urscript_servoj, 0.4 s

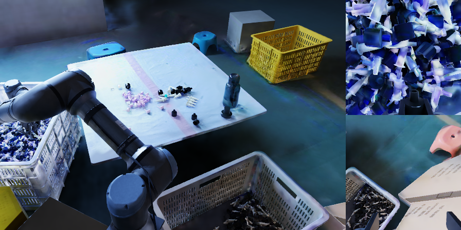R joints -71 -53 -113 -77 82 15, 374 -363 420, 48 1 -88, 1 -100 0, 88. L joints -9 -153 -56 -61 90 -11, 257 1097 -91, 0 0 -100, 100 3 0, 26. Camera -369 -29 901, 70 34 -63, 44 -90 0
servoj([-1.2475, -0.9319, -1.9640, -1.3418, 1.4264, 0.2698]) # right
rq_move(0) # right
servoj([-0.1517, -2.6641, -0.9792, -1.0714, 1.5701, -0.1851]) # left
rq_move(178) # left

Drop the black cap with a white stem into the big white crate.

servoj([-0.1517, -2.6616, -0.9791, -1.0709, 1.5701, -0.1854]) # left
rq_move(255) # left
